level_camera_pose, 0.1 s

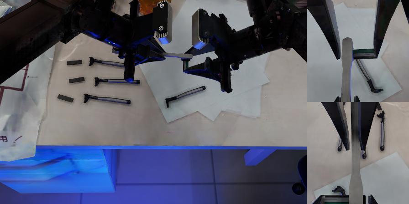R 106 550 365, -76 65 5, 6 0 100, 37. L 40 539 379, 77 64 5, -5 14 -99, 10. Camera 697, 4 89 44, 100 -5 0
R526637341424565505506500600037 L510635345577564505495514401010

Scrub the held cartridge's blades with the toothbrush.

R526637341424564505506500600000 L510635344576565505495514401000
